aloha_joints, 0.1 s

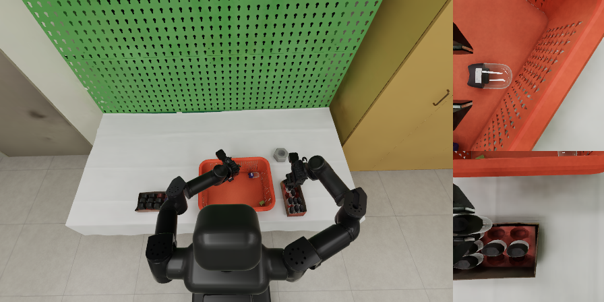R joints -78 -61 89 -82 -141 68 -53, 437 -344 176, 4 2 -100, 5 -100 -2, 24. L joints -62 9 -84 -63 143 -3 75, 546 -4 90, 22 4 -97, 57 -82 10, 52. Camera -89 -21 1403, 53 3 -85, 1 -100 -2
[-1.087, 0.164, -1.473, -1.100, 2.498, -0.047, 1.301, 0.50, -1.355, -1.071, 1.548, -1.437, -2.461, 1.185, -0.924, 0.22]

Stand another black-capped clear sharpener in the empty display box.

[-1.085, 0.146, -1.484, -1.056, 2.493, -0.033, 1.289, 0.51, -1.347, -1.055, 1.555, -1.407, -2.446, 1.196, -0.914, 0.00]
